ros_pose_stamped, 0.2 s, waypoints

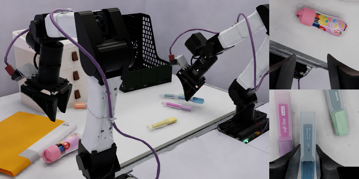R 238 -283 41, 55 17 -82, 33 -94 2, 24. L 229 289 152, 20 11 -97, 50 -87 0, 53. Camera -589 723 580, 69 -62 -37, -66 -75 0
right_pose: {position: {x: 0.2376, y: -0.2832, z: 0.0405}, orientation: {x: -0.940, y: -0.163, z: -0.298, w: 0.041}}
right_gripper: {position: 0.0239}
left_pose: {position: {x: 0.2292, y: 0.2890, z: 0.1524}, orientation: {x: -0.959, y: -0.258, z: -0.110, w: 0.027}}
left_gripper: {position: 0.0526}

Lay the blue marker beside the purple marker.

right_pose: {position: {x: 0.2397, y: -0.2875, z: 0.0266}, orientation: {x: -0.941, y: -0.150, z: -0.301, w: 0.025}}
right_gripper: {position: 0.0000}
left_pose: {position: {x: 0.2290, y: 0.2886, z: 0.1527}, orientation: {x: -0.959, y: -0.260, z: -0.108, w: 0.024}}
left_gripper: {position: 0.0520}
